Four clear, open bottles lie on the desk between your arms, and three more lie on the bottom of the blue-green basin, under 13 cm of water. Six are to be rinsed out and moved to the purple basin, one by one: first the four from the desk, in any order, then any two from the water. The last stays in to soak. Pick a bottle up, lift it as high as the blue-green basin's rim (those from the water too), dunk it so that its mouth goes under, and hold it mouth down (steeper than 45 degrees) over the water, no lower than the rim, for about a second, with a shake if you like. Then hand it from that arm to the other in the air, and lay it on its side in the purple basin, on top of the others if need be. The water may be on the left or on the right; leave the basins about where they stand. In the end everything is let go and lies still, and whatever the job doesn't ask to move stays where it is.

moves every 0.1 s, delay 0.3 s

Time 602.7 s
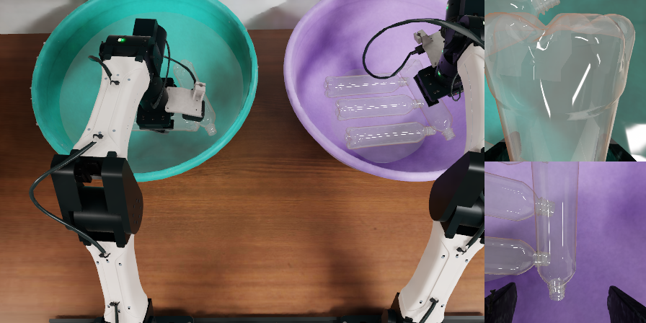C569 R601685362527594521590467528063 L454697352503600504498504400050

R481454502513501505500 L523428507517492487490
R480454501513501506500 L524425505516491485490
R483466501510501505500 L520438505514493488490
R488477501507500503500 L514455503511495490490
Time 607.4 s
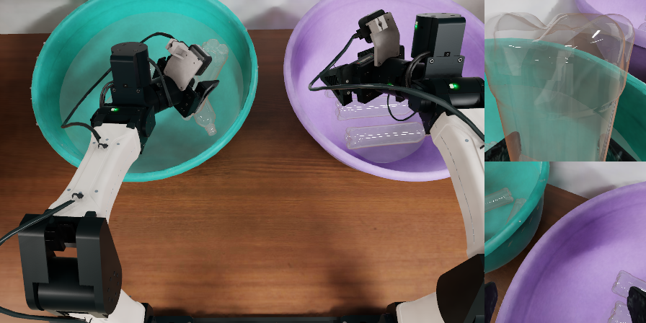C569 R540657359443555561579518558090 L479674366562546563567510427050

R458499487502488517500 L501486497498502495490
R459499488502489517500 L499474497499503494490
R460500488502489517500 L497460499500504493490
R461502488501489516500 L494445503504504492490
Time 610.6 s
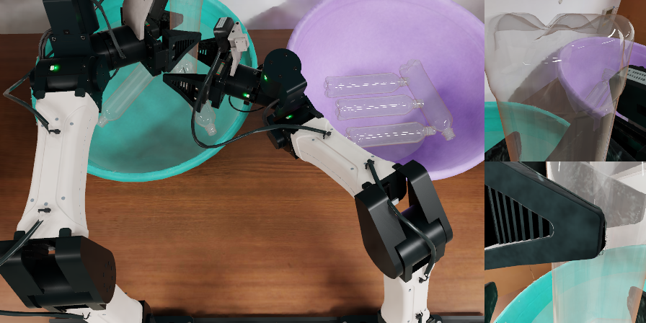C569 R468646355405487530524532592090 L475637364578531554560490420050

R499504506
R500499503
R500498501
hold
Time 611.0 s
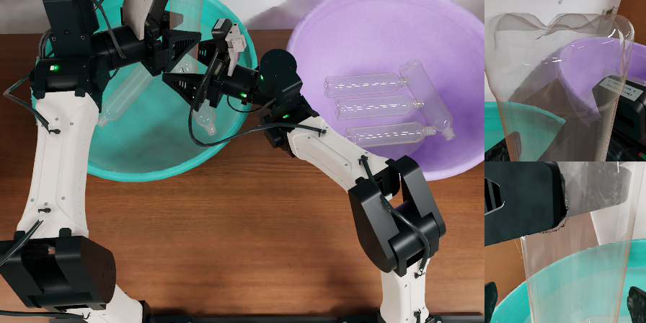C569 R467650357406488532526533591090 L475637364578531554560489420050

hold
hold
R500501500500500500460
R500500500500500500460
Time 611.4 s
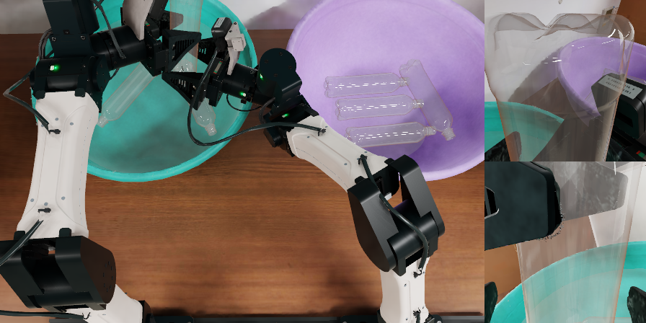C569 R467650358406488532527532591090 L475637364578531554560489420050

R500501500500499500460
R500500499500499500460
R499499497500498500460
R499499497500498500460
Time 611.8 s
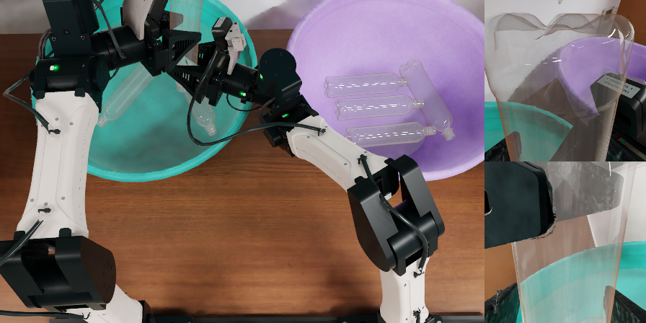C569 R467650359407488534528532590054 L475637364578531554560489420050

R499499497500498500460
R499499497
R499499497
R499499497
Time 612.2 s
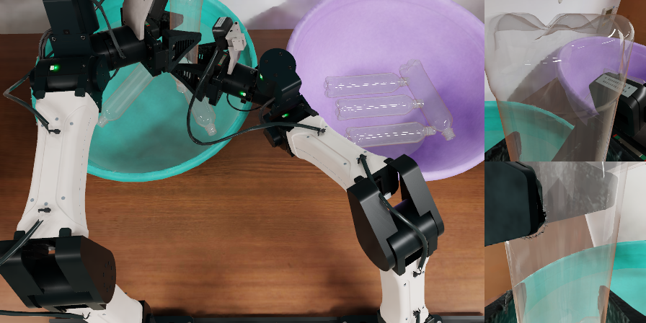C569 R467650359407488534529532590049 L475637364578531554560489420050

R499499497
R499499497
R499499497
R499499497
R499499497
R499499497
R499499497
R500499497
R499499497
R499499497
R499499497
R499499498
R500499498
R500499498
R499499498
R499499498
R499499498
R499499498
R499499498
R500499498
R500499498
R499499498
R499499498
L500500499501500501529
R499499498 L499500500501500501529
L499500500501500501525
R504499510500507501490 L500501499499500500506
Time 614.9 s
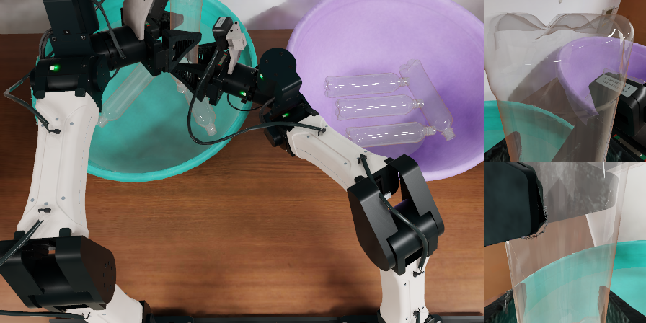C569 R467650359406488533528532590049 L475637364578531554560489421051

R508498517500510501490
R508498518500511501490
R508498517500510501490
R520501519500511499490 L493498494
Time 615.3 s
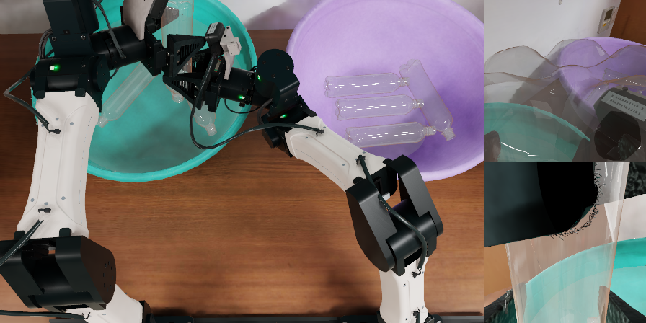C569 R465650353403489523518532593049 L475637364578531554560491420077

R531504520499511497490 L487496490
R543505516499513493490 L480492487
R550503510498514490490 L479488484502500501500
R550497503500514489490 L480487482503501502500
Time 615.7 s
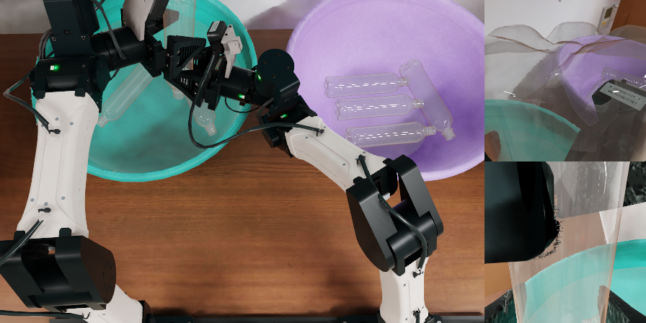C569 R466650356404489527523531592049 L475638364578533554560488421077

R548493500502513489490 L481486483505501503500
R548497500502514487490 L482489487505500504500
R548503500501514486490 L483493491504499506500
R549505500501514485490 L485498494503499507500
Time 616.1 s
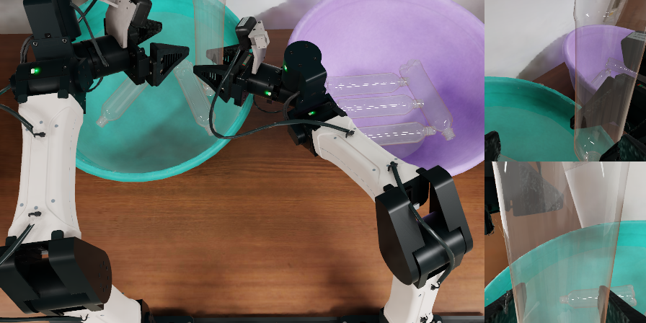C569 R480652359408501538536532587049 L467641361575537554563485424077

R549505500500514485490 L484501498503497508500
R550506501500514485490 L483506502502496509500
R549506500500514484490 L482510503500496510500
R549509500500514484490 L482514505498496510500
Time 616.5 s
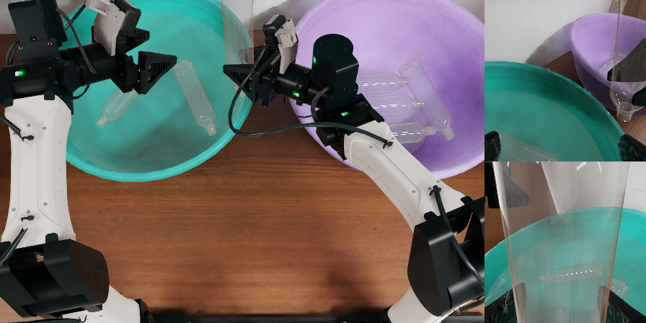C569 R494651358414515549551528582049 L462643359572542555565486425077

R549510500500514483490 L481516508498496510500
R550512500500514483490 L481520509497496510500
R550513500500514483490 L480522509496496510500
R549515499500515483490 L480520509496496510500
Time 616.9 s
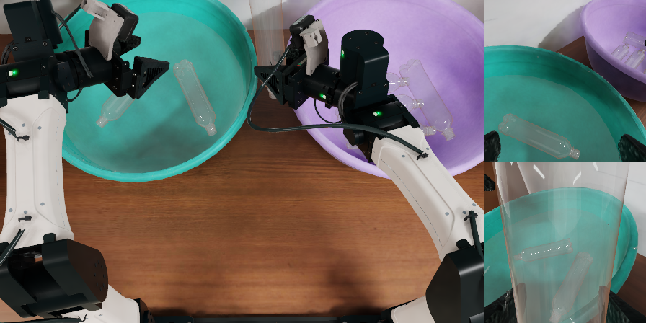C569 R509652357424529558564522574049 L458647359566550556568491427077

R548519497500515483490 L479519509497496510500
R547525494500515484490 L479519508497496510500
R547530493500515484490 L479520508496495510500
R545534492500516484490 L479520507496495510500
